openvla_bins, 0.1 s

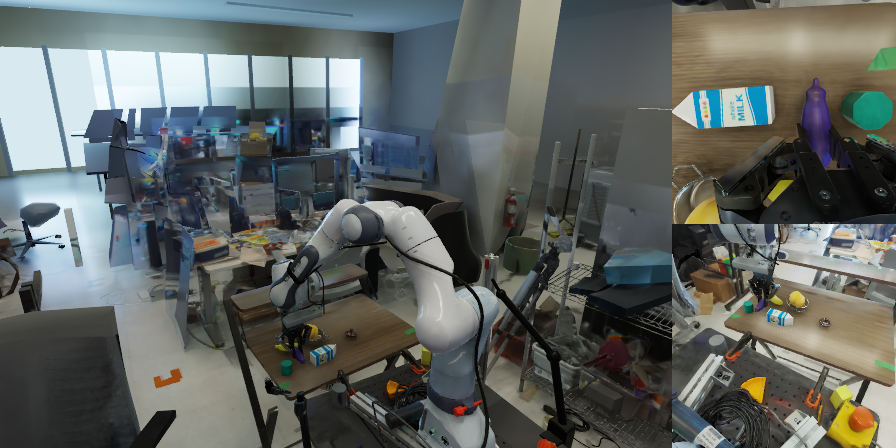R -139 466 1466, 13 98 16, -84 19 -51, 24. Camera 920, 0 -95 -31

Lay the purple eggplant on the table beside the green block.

128 130 129 127 128 128 0
